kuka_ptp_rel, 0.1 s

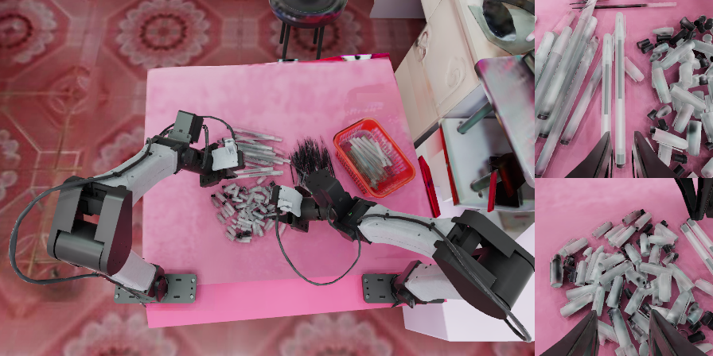R joints 48 90 32 17 -27 -22, 190 15 62, 11 80 -59, 99 -13 0, 37. L joints -15 99 54 -29 37 63, 297 126 54, 6 -63 -77, -99 -10 1, 17. Camera 0 40 862, 33 -1 -94, 0 -100 1

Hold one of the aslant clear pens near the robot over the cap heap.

R: GRIP(36.2)
L: PTP_REL {A1 -0.86, A2 0.92, A3 -0.22, A4 1.83, A5 -0.28, A6 -1.10}
L: GRIP(15.6)
